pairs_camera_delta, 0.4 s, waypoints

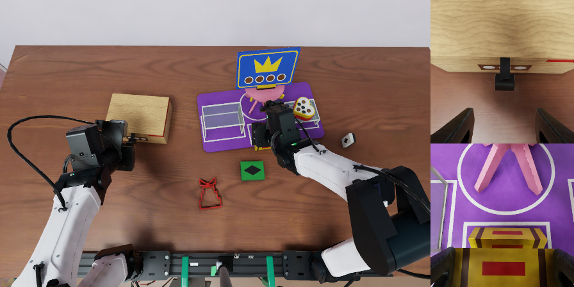R 158 -52 803, -9 -33 94, 99 -10 6, 71. L -255 11 719, 4 -29 96, 100 8 -2, 45. Camera 793, 1 -35 -94

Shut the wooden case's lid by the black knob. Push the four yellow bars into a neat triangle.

R: position x=+1 y=-4 z=+8 rotation rx=+0.0 ry=+0.2 rz=+0.3 grip=-41 | L: position x=+0 y=+0 z=+0 grip=+1
